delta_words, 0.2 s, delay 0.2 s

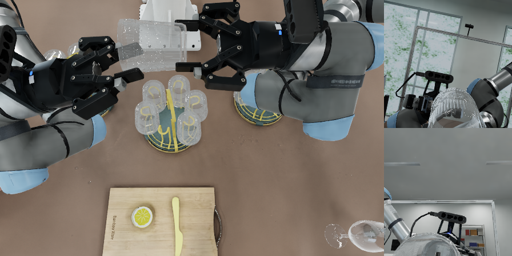R -65 294 235, 93 -34 11, 11 -1 -99, 44. L -1 296 270, -100 0 -5, -5 -21 98, 67. Camera 815, 6 91 41, 100 -7 0

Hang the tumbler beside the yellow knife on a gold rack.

R up 2 tipaway 4 tipleft 1 open 6 L right 27 up 4 away 1 ccw 1 tipright 3 close 41
